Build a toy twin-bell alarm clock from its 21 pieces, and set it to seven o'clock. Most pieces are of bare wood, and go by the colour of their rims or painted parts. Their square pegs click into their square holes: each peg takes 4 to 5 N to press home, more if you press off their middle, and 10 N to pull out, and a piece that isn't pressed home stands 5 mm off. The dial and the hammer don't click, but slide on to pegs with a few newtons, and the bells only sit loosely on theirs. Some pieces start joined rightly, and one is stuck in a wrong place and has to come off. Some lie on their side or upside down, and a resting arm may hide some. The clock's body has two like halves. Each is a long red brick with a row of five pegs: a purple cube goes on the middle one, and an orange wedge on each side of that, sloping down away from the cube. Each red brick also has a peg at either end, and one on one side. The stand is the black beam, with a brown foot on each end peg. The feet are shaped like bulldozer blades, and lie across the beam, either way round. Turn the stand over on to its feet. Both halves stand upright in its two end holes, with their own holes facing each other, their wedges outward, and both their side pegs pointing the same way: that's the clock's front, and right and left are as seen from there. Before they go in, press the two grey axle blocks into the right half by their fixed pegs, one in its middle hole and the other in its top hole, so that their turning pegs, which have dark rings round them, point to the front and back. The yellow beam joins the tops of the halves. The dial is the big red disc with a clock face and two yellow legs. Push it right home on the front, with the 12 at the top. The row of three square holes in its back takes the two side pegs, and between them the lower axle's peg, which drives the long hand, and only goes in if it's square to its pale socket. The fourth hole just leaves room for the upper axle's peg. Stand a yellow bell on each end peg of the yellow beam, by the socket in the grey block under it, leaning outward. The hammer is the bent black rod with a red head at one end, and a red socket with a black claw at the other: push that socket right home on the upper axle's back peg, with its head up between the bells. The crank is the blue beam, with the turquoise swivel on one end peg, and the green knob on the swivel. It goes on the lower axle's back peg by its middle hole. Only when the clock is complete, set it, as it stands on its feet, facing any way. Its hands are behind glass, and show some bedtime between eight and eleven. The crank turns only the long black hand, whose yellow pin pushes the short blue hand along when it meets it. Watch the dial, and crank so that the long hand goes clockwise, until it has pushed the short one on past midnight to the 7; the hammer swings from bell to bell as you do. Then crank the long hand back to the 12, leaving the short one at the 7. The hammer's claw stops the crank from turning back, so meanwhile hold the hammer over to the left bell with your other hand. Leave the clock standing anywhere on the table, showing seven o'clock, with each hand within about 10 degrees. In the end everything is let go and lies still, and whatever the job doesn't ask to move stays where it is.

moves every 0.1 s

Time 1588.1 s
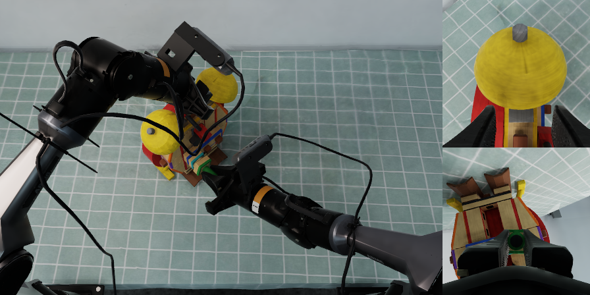C566 R496682318431549553430473434016 L495641341541583539568501427035

L483465490499490490500
L480473494493482484500
L481486499486476480500
L483497501481474479500
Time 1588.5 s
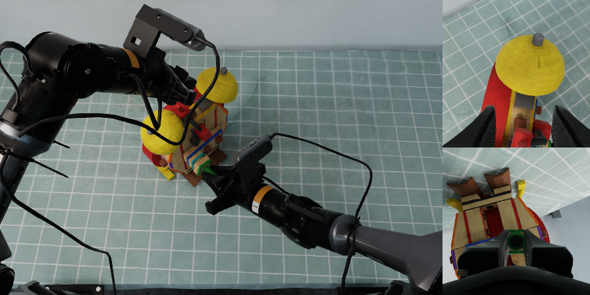C566 R496682318431549553430473434016 L488631341546578542580484442035

L485505502478474479500
L485508502477474479500
L485511502477475480500
L486512503477475480500
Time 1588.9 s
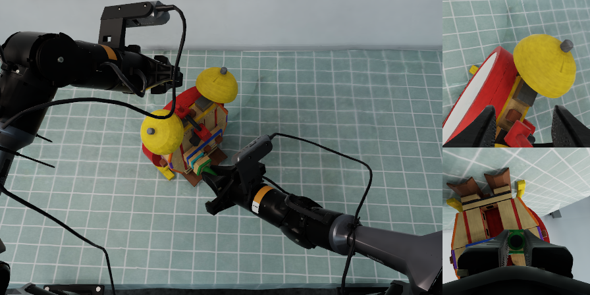C566 R496683318431549553430473434016 L483634342551577538586456474035

L486515503476475480500
L486516504475475479500
L486518505475476479500
L486518506475476480500
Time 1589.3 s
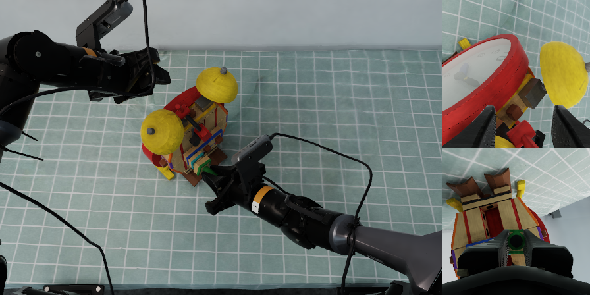C566 R496683318431549553430473434016 L477639343558574533576436512035

L486521507475476480500
L486523507474476480500
L485525508474476479500
L484525509474476479500
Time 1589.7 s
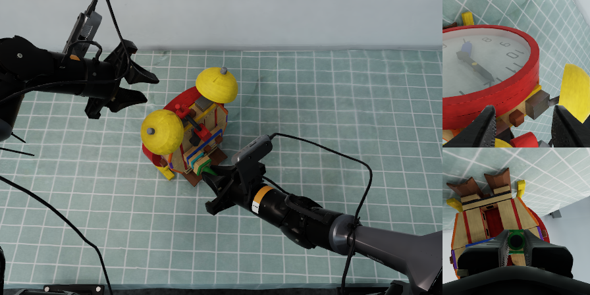C566 R496683318431549553430473434016 L472645345565570530553430549035

L483524510475476479500
L482523510475476479500
L483521509478478481500
L484519508480480483500
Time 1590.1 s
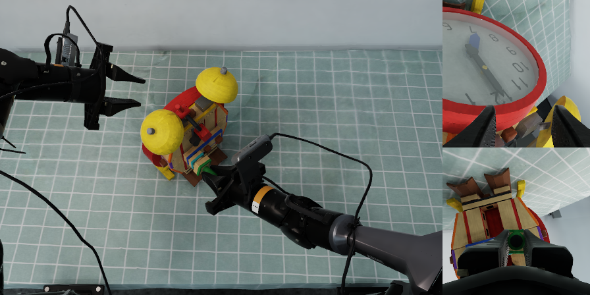C566 R496683318431549553430473434016 L466652347571564530523439576035

L487516507484484486500
L489513506486487488500
L493511504490490491500
L495509503492493493500
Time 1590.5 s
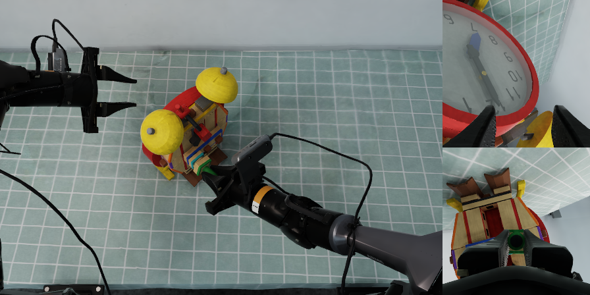C566 R496683318431549553430473434016 L463655348574560532506447585035

L497507503495496495500
L498505502496497497500
L499505502497498498500
L499505501497499498500
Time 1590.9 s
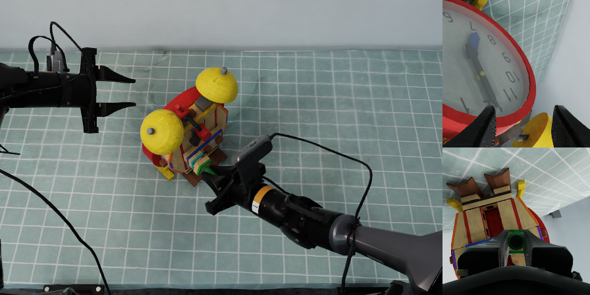C566 R496683318431549553430473434016 L462655348574559533503449586035

L499505501498499498500
L499505501498499498500
L499505501
L500505501
